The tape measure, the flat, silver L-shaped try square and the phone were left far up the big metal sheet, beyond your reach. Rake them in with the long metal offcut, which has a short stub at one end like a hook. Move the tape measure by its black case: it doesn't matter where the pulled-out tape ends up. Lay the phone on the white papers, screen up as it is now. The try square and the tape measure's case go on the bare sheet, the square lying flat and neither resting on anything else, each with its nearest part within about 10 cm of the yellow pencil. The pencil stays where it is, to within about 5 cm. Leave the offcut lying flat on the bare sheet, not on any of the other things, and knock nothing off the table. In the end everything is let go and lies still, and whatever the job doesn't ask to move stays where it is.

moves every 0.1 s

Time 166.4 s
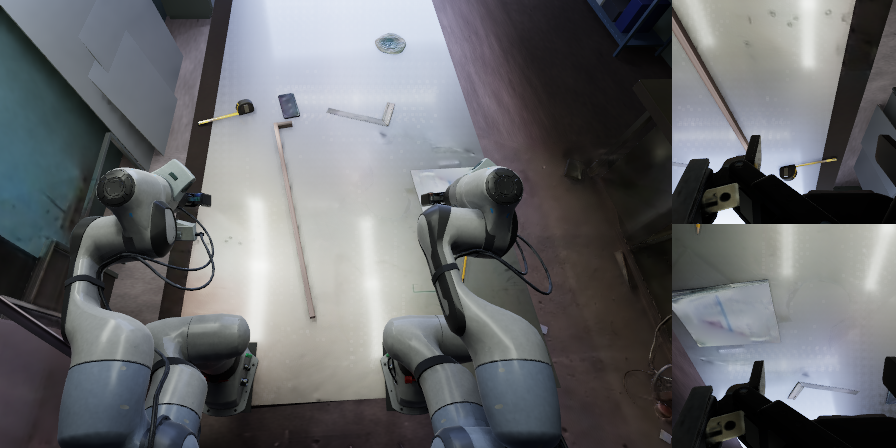C560 R576706389499587548400501496088e568665238 L402708384498587549400500496088e423665235

L507510508498499500460
L514521517495499499460
L517525521494498499460
L523530528493498499475
L527532532492497498490
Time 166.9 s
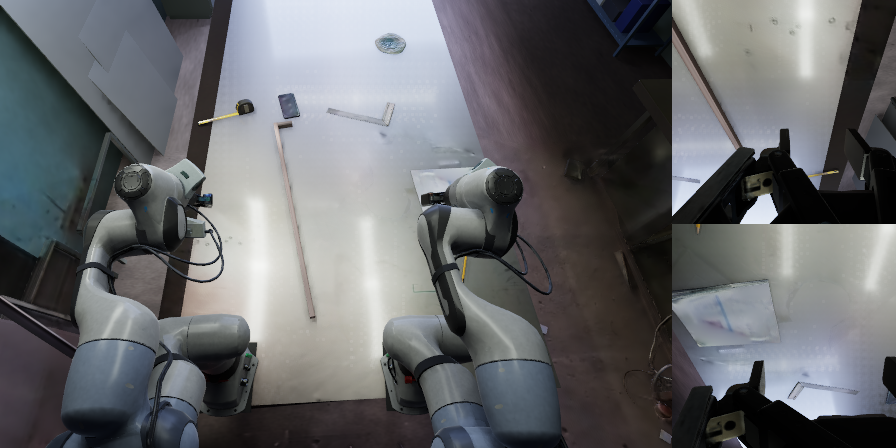C560 R576706389499587548400501496088e568665238 L405715388496590544400498495047e423660241

L529533534492497497500
L524525529493498497500
L524523530493498497500
L525522531493497497500
L528525534493497497500
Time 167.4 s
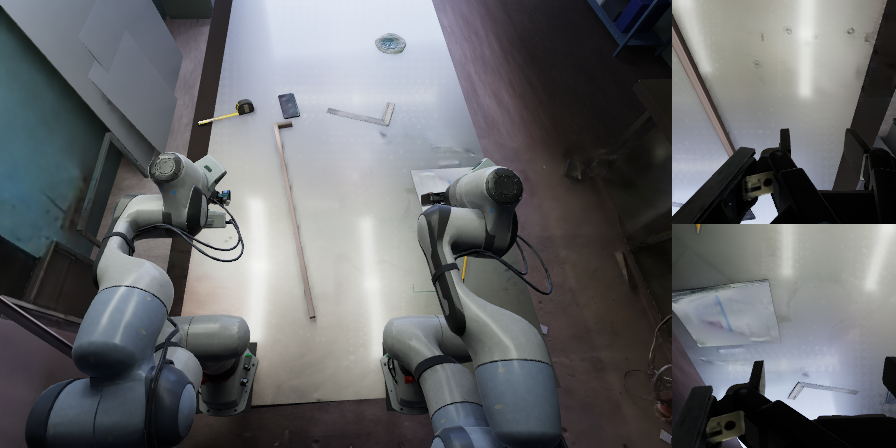C560 R576706389499587548400501496088e568665238 L411726395496593536400498493047e422650253

L525520529494498497500
L526523530494498497500
L526524532494497496500
L529527534494497496500
L525522529495497497500
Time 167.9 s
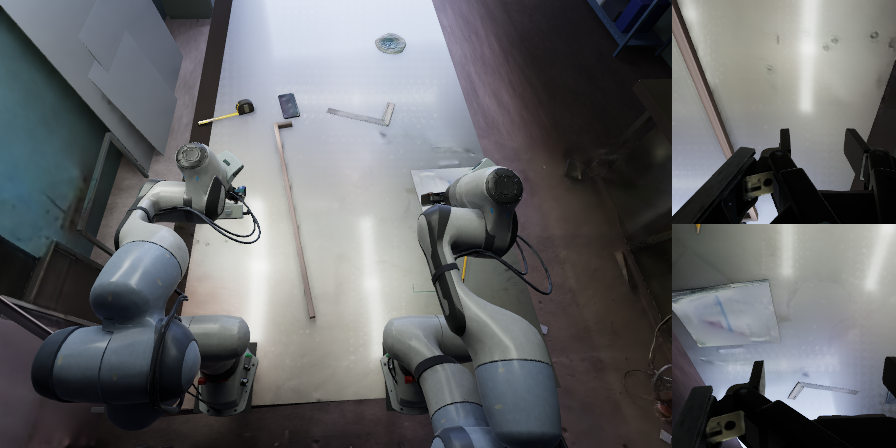C560 R576706389499587548400501496088e568665238 L419737404495596528401498490047e422642272

L526524531494497497500
L527526532494497497500
L528529534494497497500
L524523529495497497500
L524525530495497497500
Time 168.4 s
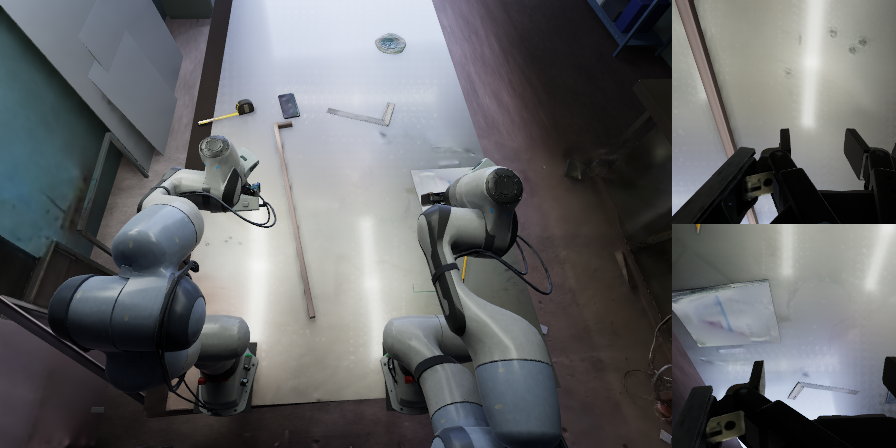C560 R576706389499587548400501496088e568665238 L427747412496598520401499488047e423639289

L524526532495497497500
L526529534495496498500
L523524530496497498500
L523526531496497499500
L522527532496497499500
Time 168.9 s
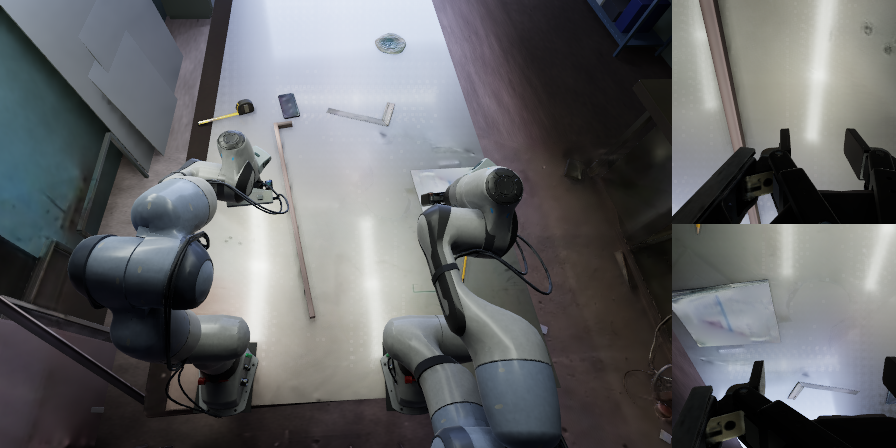C560 R576706389499587548400501496088e568665238 L434756420499599515401501485047e423639305

L523530534495497500500
L519524530496498500500
L520526531496498501500
L521528532497498501500
L523530534496498501500
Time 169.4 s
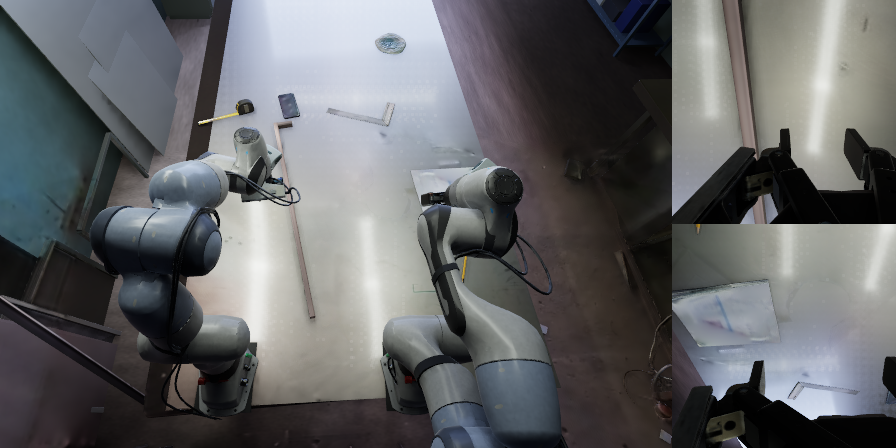C560 R576706389499587548400501496088e568665238 L442768429500600509402501482047e423643322

L520524529497498501500
L520526530497498501500
L520527530497498501500
L520527530496498501500
L518525528496498501500
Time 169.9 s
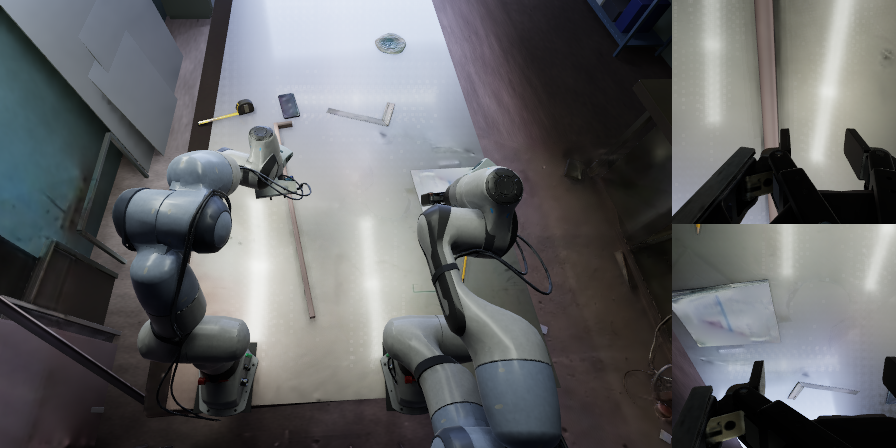C560 R576706389499587548400501496088e568665238 L449777437501600505402502480047e424649335

L516522525496498501500
L512518522497498502500
L510514518497498502500
L507510515498499503500
L506507513498499503500
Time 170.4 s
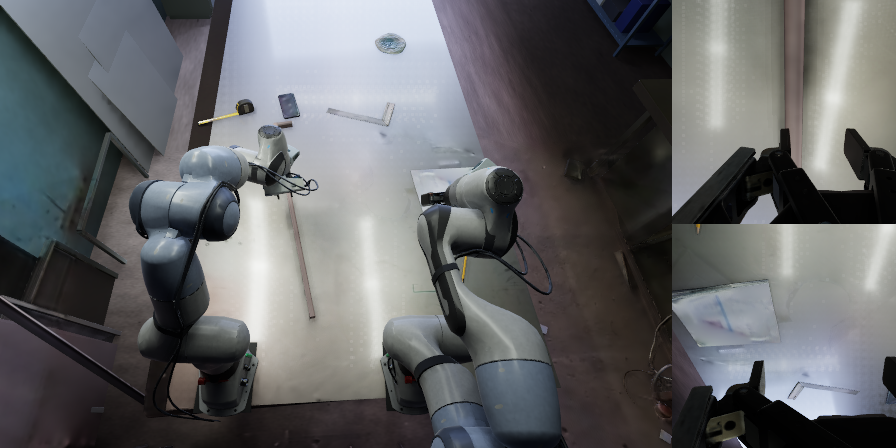C560 R576706389499587548400501496088e568665238 L454785443502600502403503478047e425656345

L504506511498499503500
L503505510498499503500
L503505510498499503500
L503506510499499503500
L502504509499499503500
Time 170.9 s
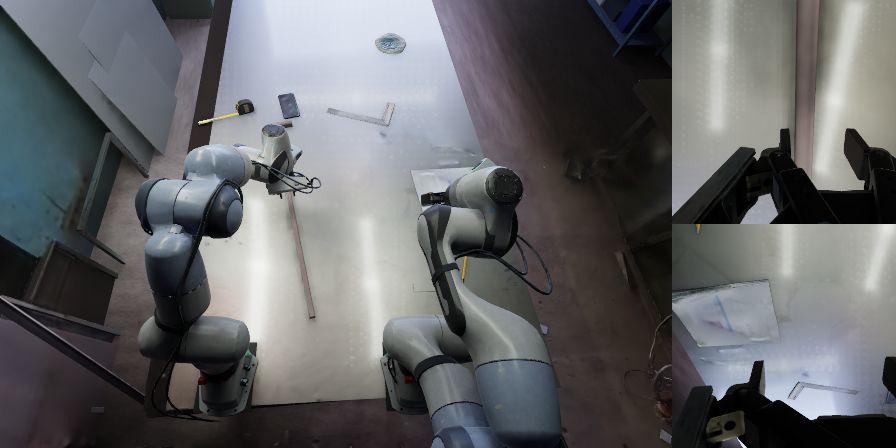C560 R576706389499587548400501496088e568665238 L456787445502600501403503477047e425659348

L500503507499499503500
L498501505499499503500
L498500504499500503500
L498499504499500503500
L498498503499500503500
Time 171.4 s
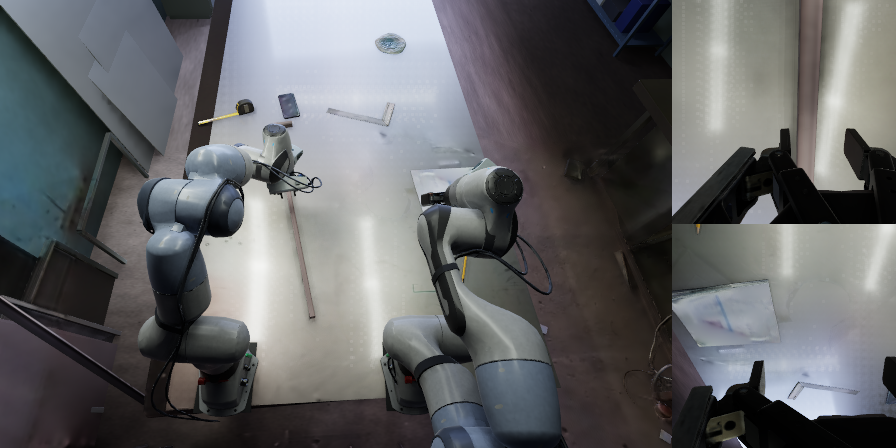C560 R576706389499587548400501496088e568665238 L456788446502600500403502477047e426660349

L499499503
L499500503
hold
hold
hold
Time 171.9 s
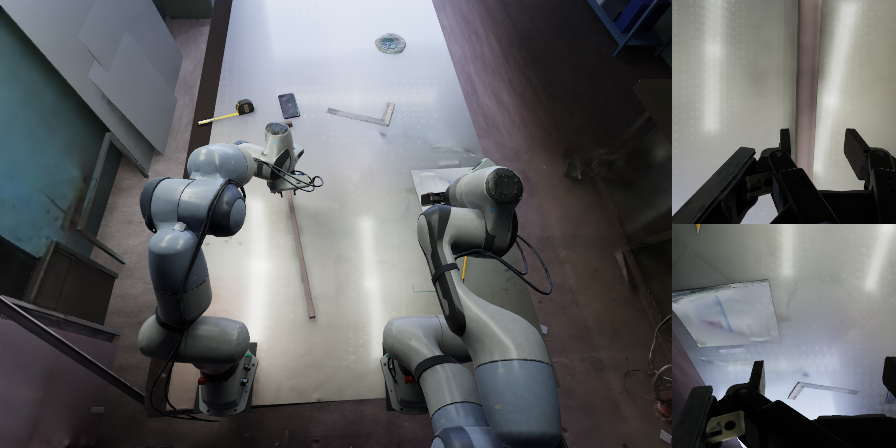C560 R576706389499587548400501496088e568665238 L456788447500600500403500477047e426660350

hold
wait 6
L500512499
L501522499
L501527499
L501530501
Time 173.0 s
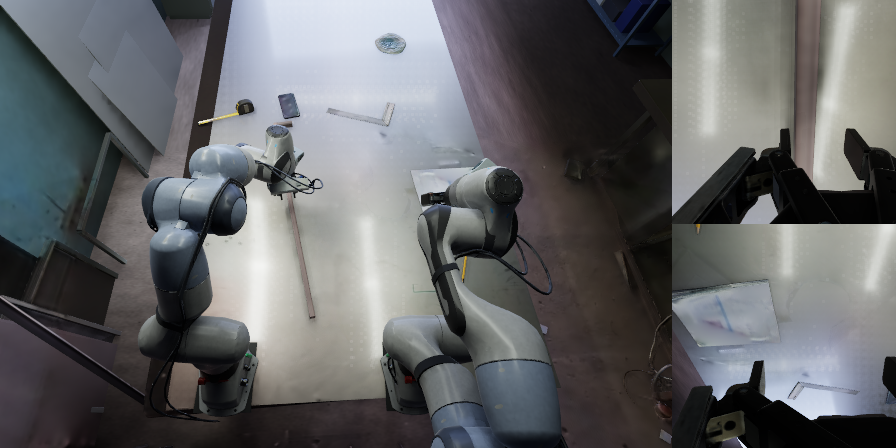C560 R576706389499587548400501496088e568665238 L456792446500600498403499477047e427662352

L502528503
L502523504
L502518504
L502512505
L502510505
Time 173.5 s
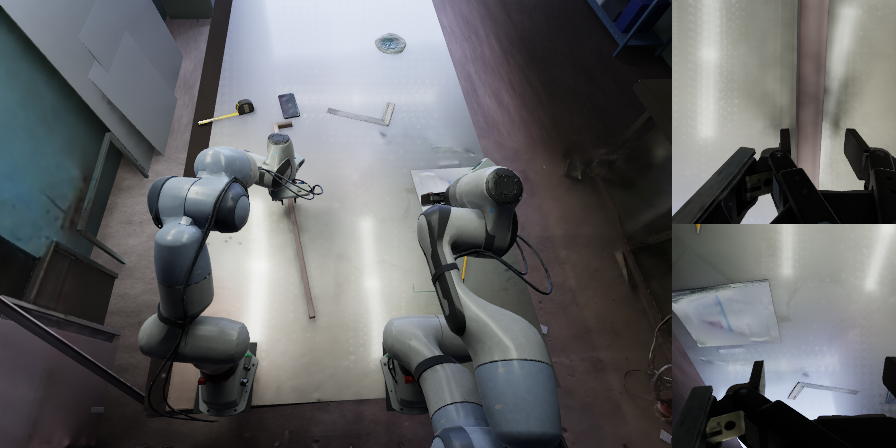C560 R576706389499587548400501496088e568665238 L456799446500600498403499477047e427665355

L502510505
L501511505
L501512505
L501512505
L502510505
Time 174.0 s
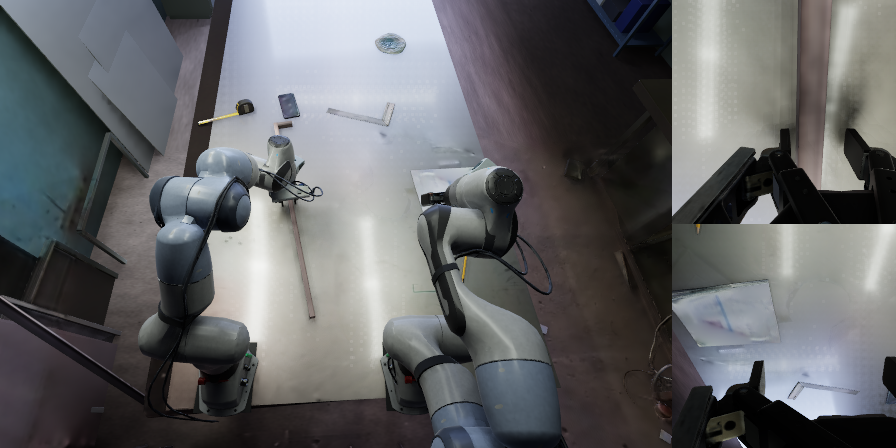C560 R576706389499587548400501496088e568665238 L456802446500600498403499477047e427667356

L502507505
L502504505
L502503505
L502502505
L501503503
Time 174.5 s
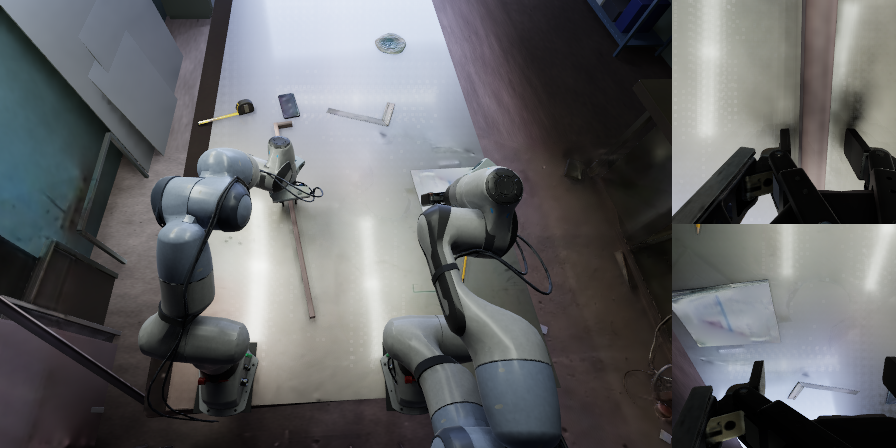C560 R576706389499587548400501496088e568665238 L456803447500600499403500477047e427667357

L501503502
hold
hold
hold
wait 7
L500502499500500500460
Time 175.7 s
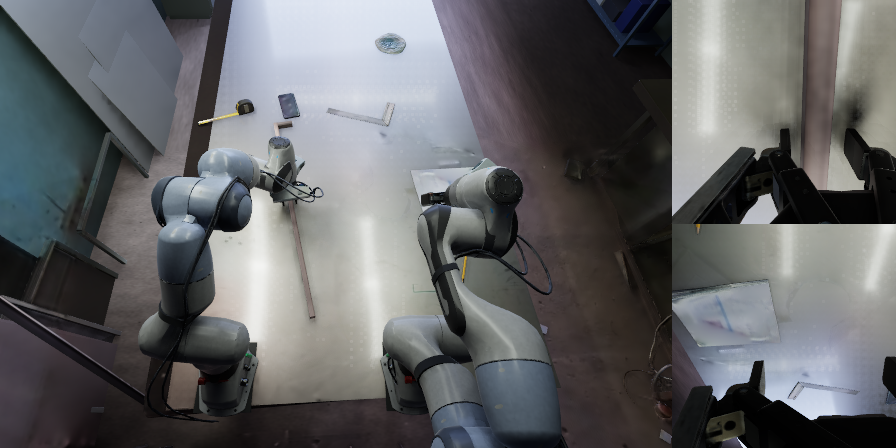C560 R576706389499587548400501496088e568665238 L456803447500600500403500477047e428667357

L500502499500500500460
L500502499500500500460
L501503497500500500470
L500500494499500500480
L500500495499500500480
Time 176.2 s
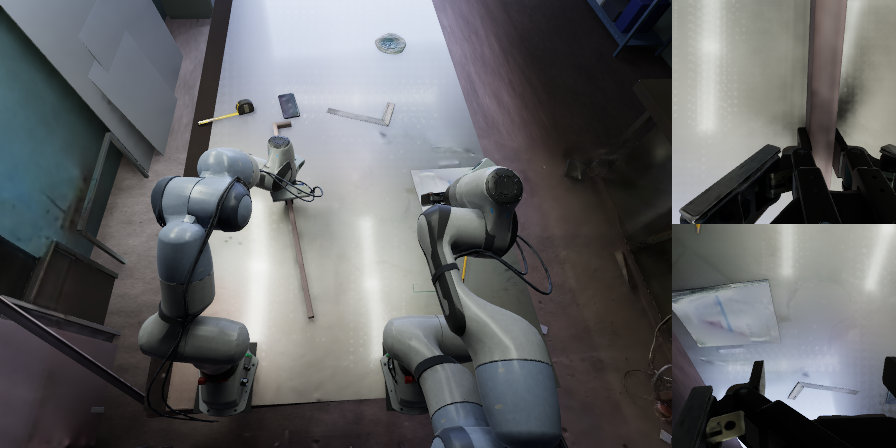C560 R576706389499587548400501496088e568665238 L456802448500600501403500477020e428667357

L500500494499500500480
L500500494
L500500494
L500500494
L500501494
L500500494
L500500494
L500500494
L500501494
L500501494
L500501494
L500501494
L500501494
L500501494
L500501494
L500501494
L500501494
L500501494
L503488500504502501490
L506475505509504502490
L513475517510510502490
L518475526509514501490
L516477525506514501490
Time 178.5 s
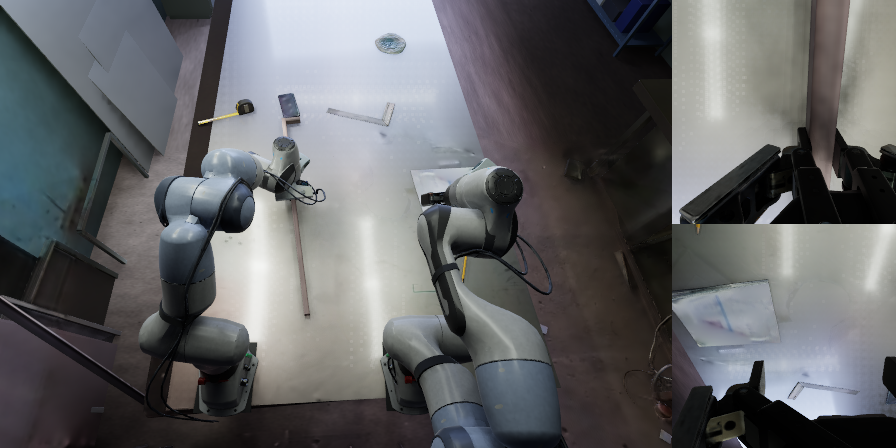C560 R576706389499587548400501496088e568665238 L460800453499600509401500484020e429668357

L517480533507517500490
L518485540508519500490
L516489536507517499490
L519491539509518498490
L522491542511519497490
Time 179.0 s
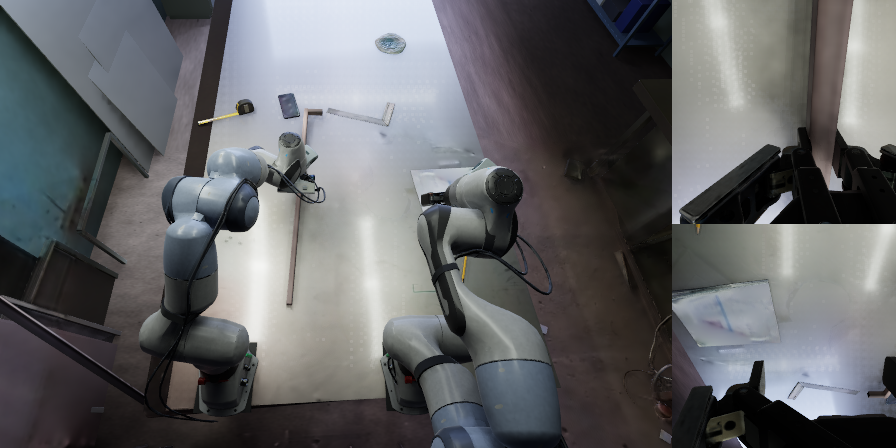C560 R576706389499587548400501496088e568665238 L467799464501598518400501503020e431672360

L524489545514520497490
L524488546516520496490
L523488546517520495490
L522488546517520495490
L514487535513515496490
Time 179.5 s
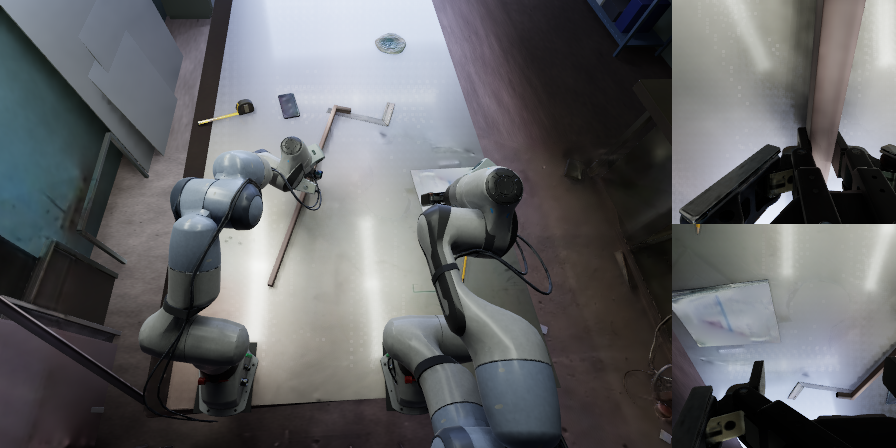C560 R576706389499587548400501496088e568665238 L476800477512593535404503526020e431680365

L512486534512513497490
L512484533512513497490
L513482533512513497490
L510482527509510497490
L507483525508508497490
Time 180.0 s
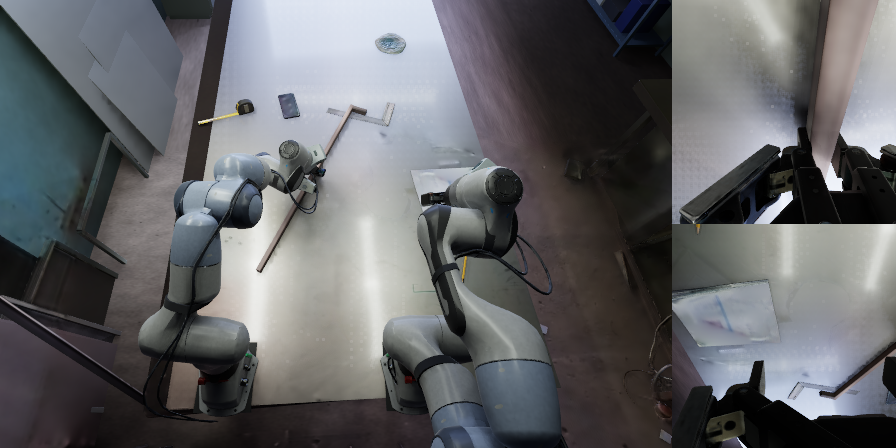C560 R576706389499587548400501496088e568665238 L480801485519588543408502538020e430686368

L506483523508507497490
L506482522508507497490
L505482521507507498490
L505482520507507498490
L504481520506506498490
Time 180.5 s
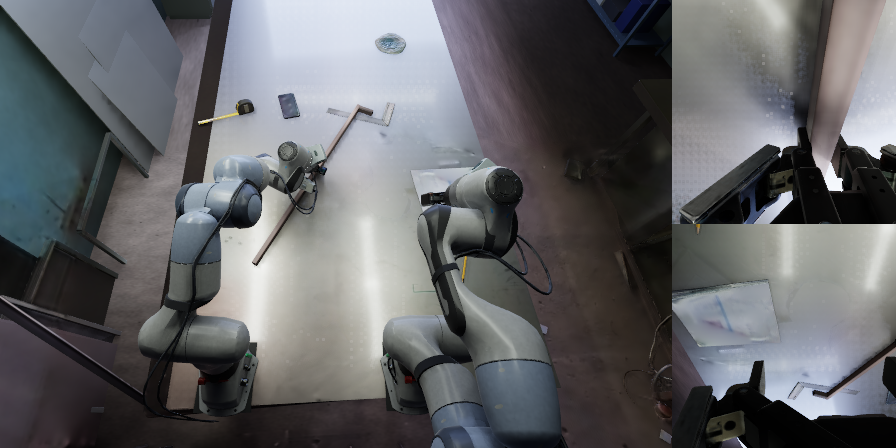C560 R576706389499587548400501496088e568665238 L483801489524585547410501545020e428690370

L505481520507506498490
L504481519506506498490
L502482516505505498490
L500482513504503498490
L499482511504502499490
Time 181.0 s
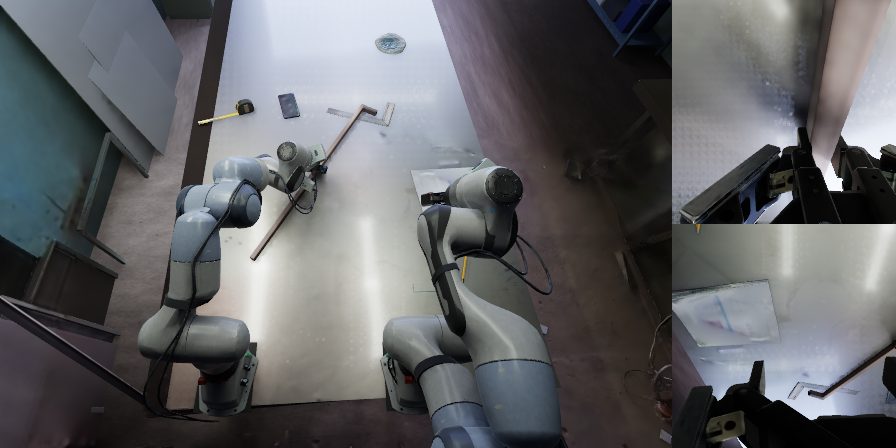C560 R576706389499587548400501496088e568665238 L485801492527583548412501548020e427693372

L499482510503502499490
L499482509503502499490
L499483508502502499490
L498488505
L499493502
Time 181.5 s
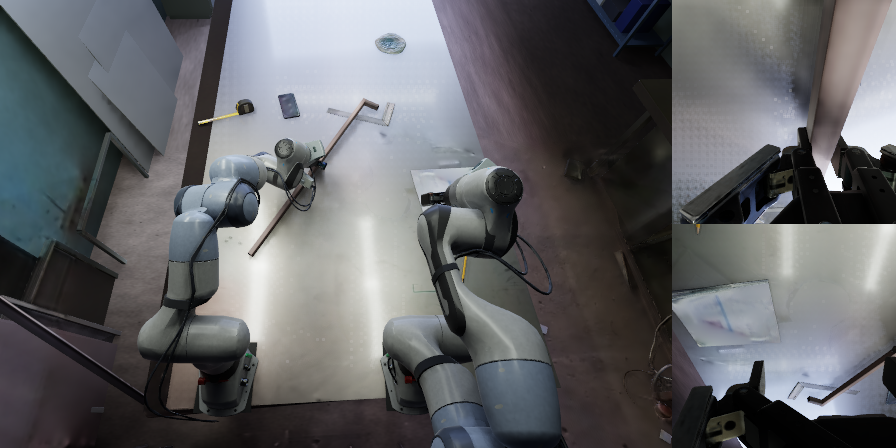C560 R576706389499587548400501496088e568665238 L484797495529581550413500549020e425693372

L500498498
L501500497
L502501496
L501501497
L500501497
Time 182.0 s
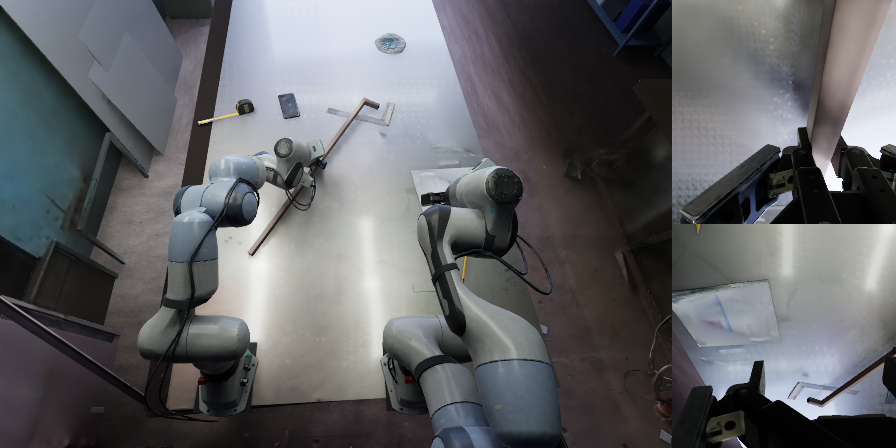C560 R576706389499587548400501496088e568665238 L484796495529581550413500549020e425693372

L499501497
L500500498
hold
hold
hold
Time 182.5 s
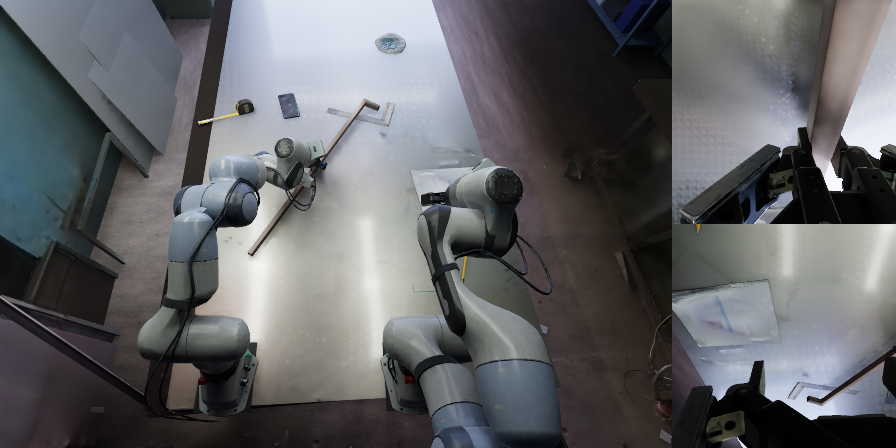C560 R576706389499587548400501496088e568665238 L485797494529582550413500550020e425693372

L499499499
L498499499
L498499499
L498499499
L498499499
L498500499
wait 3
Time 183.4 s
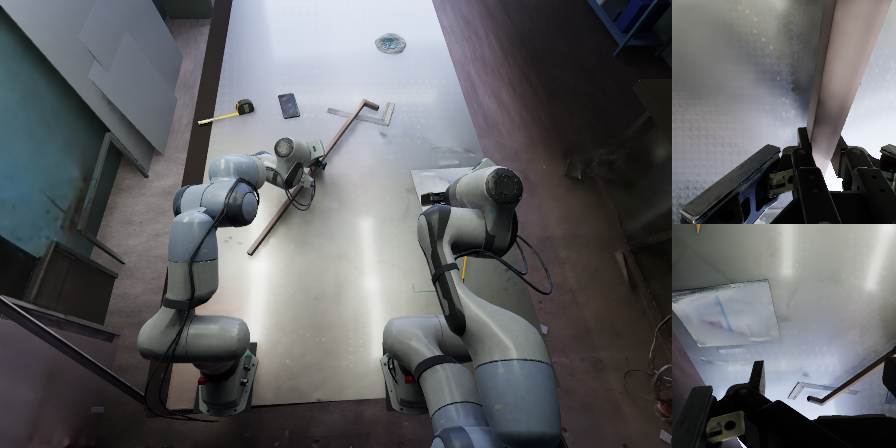C560 R576706389499587548400501496088e568665238 L484796494528582550413500550020e425692372

hold
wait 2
R498504503499499500500 L507500508501499502490
R495508506498498500500 L513500515502499505490
R492513509497497499500 L513500515504499510490
R489517513496496499500 L511500514505498513490
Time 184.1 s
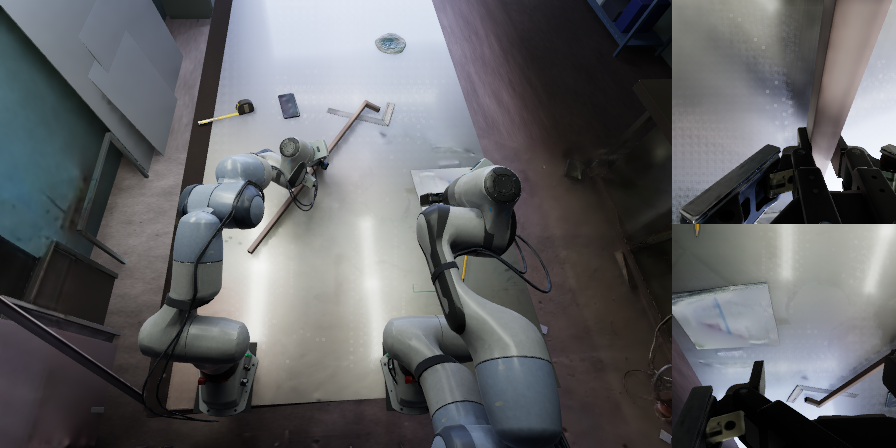C560 R576707389499588547400501495088e568664239 L485797495524583551414495550020e429692371

R486520517496496499500 L508500511506498515490
R485521519495495499500 L504501509506499517490
R485522520495495499500 L500501507506499518490
R485522521495495499500 L497503505506500519490
R484521521495495499500 L490504499504503515490
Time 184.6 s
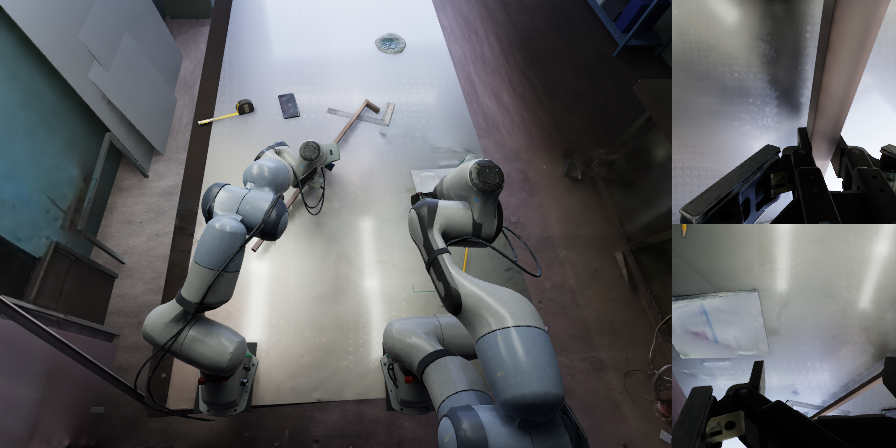C560 R571716394498591542400502490088e570657247 L487795497506582557416473547020e445691367

R484520521494494499500 L483506492502507512490
R484518522494494499500 L475508485499510508490
R484517523494494499500 L468508478497512506490
R484517523495494500500 L464507471496515506490
R484517523495494500500 L464506464495517505490
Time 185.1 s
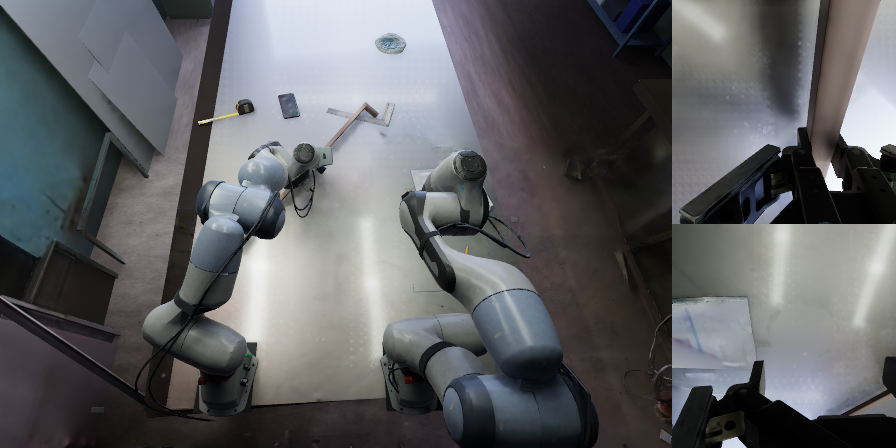C560 R567723399497593536401503485088e571651256 L478796494503582557422466552020e443688366

R487513518496495500500 L475505468495514504490
R487512518496496500500 L477505465495515504490
R487512518496496501500 L478505463495516505490
R488509516497496501500 L484505467496514504490
R486511517497495501500 L481505464496514504490
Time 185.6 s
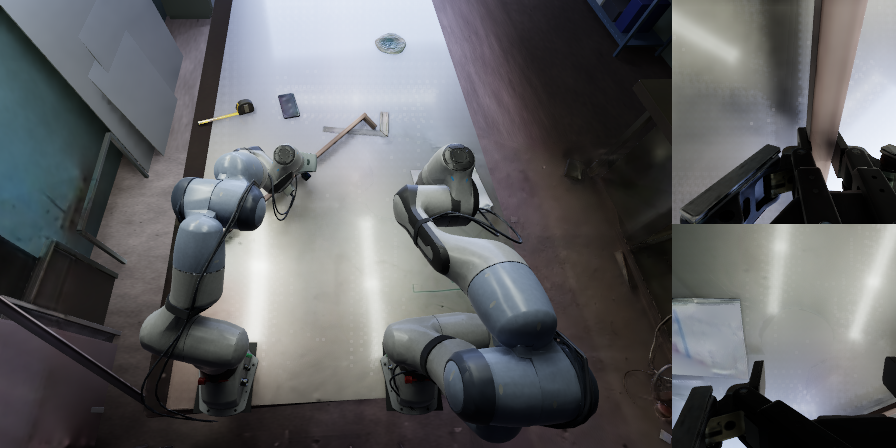C560 R564729404497595531402504481088e572645266 L465796484506586551431467564020e432679364

R485513518496495501500 L478504462496514505490
R486511516497496501500 L483503466497513504490
R486513517496496501500 L481502464497513505490
R485514518496495501500 L480501461497513505490
R486511517497496501500 L484501465497512504490
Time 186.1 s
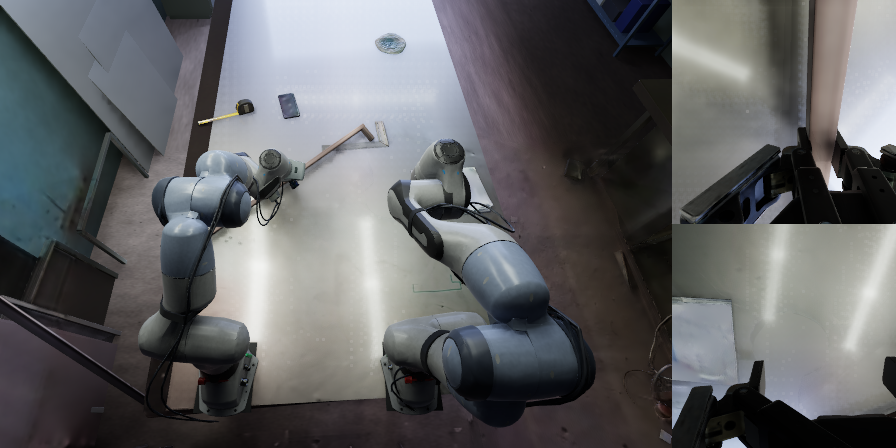C560 R560734407497596526403504477088e571642275 L454797474506588546439466572020e425672361

R486512518497496501500 L483501462497512505490
R485513518496496501500 L482501460497512505490
R486512516497496502500 L485501464498511505490
R485513517496496502500 L485500460497510505490
R485514518496495501500 L484499458497510506490
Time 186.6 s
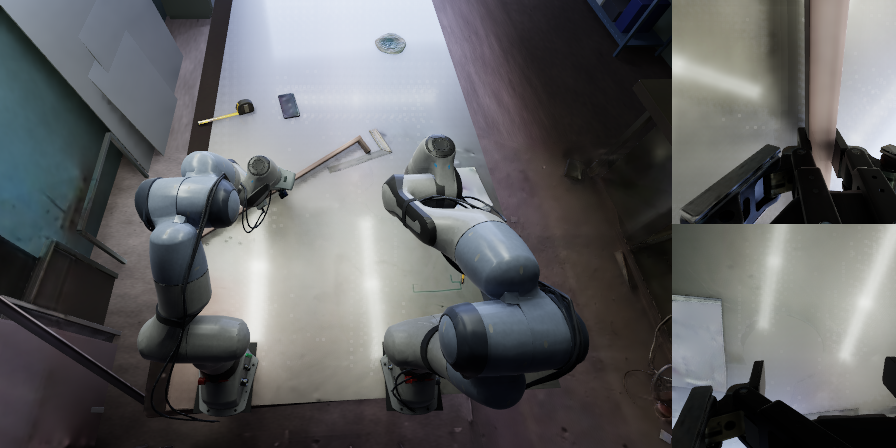C560 R557739411497598522404503473088e570640283 L445797461504591542445467577020e421665356

R486512517497496501500 L486499461498509505490
R486513518497496501500 L484499458498508506490
R486513517497496502500 L482499456497508507490
R486513516497496502500 L483500456497507507490
R487512516497496501500 L486499454496506508490
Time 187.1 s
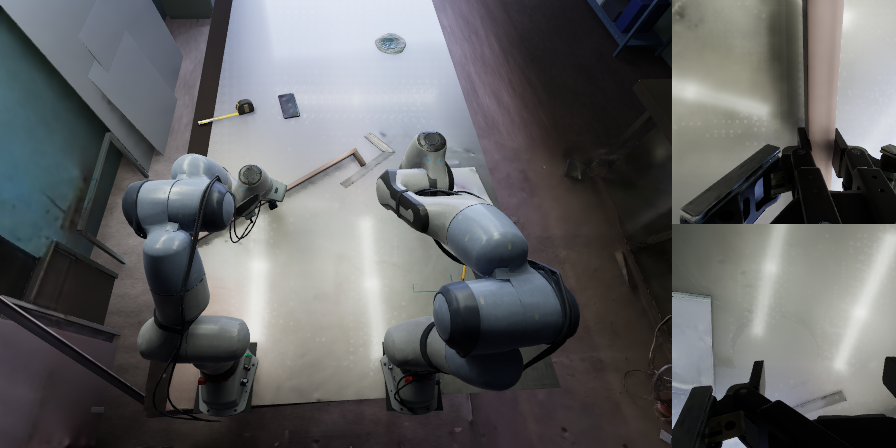C560 R554744415497598518405502470088e569639292 L436797448499593538450467580020e420659349

R488511516497496501500 L488499455496506508490
R488510515497496501500 L491499457497505508490
R489508513498497502500 L494499464497504507490
R490507511498498502500 L496499470498503506490
R491505510498498502500 L497499476498503505490
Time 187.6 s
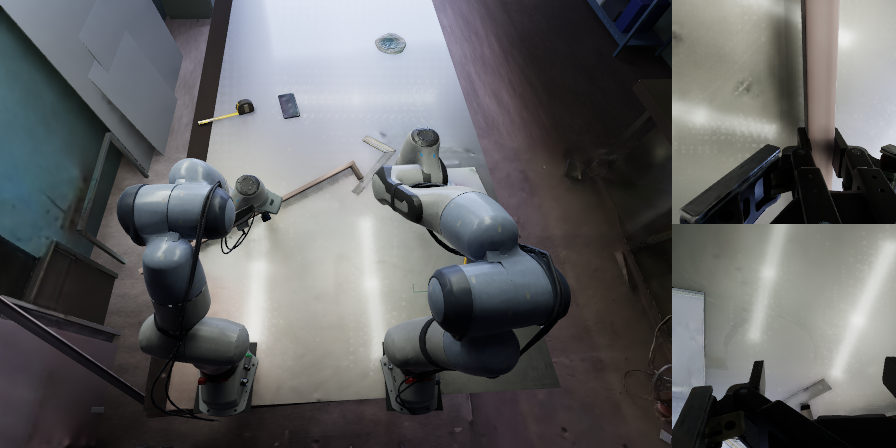C560 R552748418497599515405502467088e567639298 L431797434493594534453466582020e422654343

R491504509499498502500 L497499479498502505490
R492503508499498502500 L497499482498502505490
R492502507499498502500 L498499485498503505490
R492502506 L499499487499503505490
R492502506 L499499488499503505490
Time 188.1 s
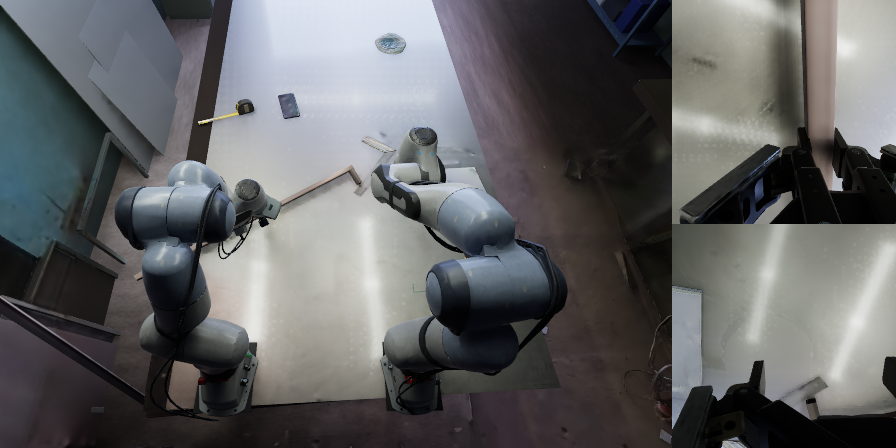C560 R551749419497599514406502467088e567639300 L430797429491594533453467582020e423652340

R492502506 L498499489499503504490
R493502506 L498499489499503504490
R493502506 L499499492499503504490
R493501506 L500498494499503504490
R493501506 L501498497500503503490
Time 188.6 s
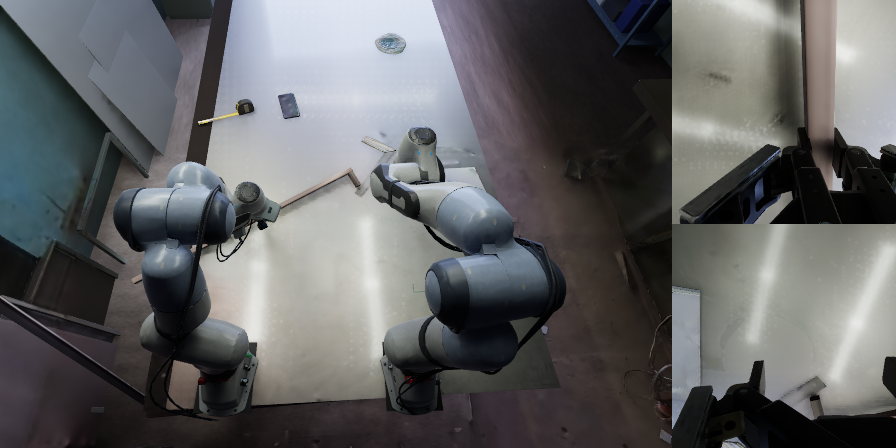C560 R551749419497599513406502466088e567639301 L428798426489594532454467582020e424651338

R493500506 L502498499500503503490
R493500505 L502498499500503503490
R495500505 L502498500500503503490
R497501503 L502499500500503503490
R499501502 L502499501500503502490
